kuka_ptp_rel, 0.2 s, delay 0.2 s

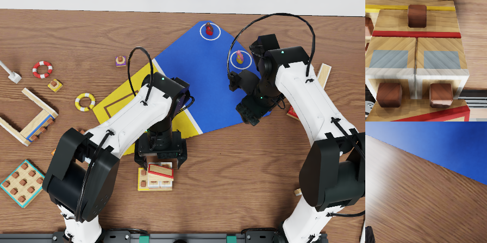R joints 11 110 90 -72 -1 -32, 344 -183 113, -3 0 -100, 68 -74 -2, 79. L joints -34 109 82 -86 16 -32, 193 70 105, -47 -4 -88, 5 -100 1, 80. Camera 15 40 893, 36 -3 -93, 0 -100 3

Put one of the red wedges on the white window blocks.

R: GRIP(80.3)
L: PTP_REL {A1 0.02, A2 -0.04, A3 2.03, A4 -1.75, A5 0.07, A6 0.35}
L: GRIP(80.8)
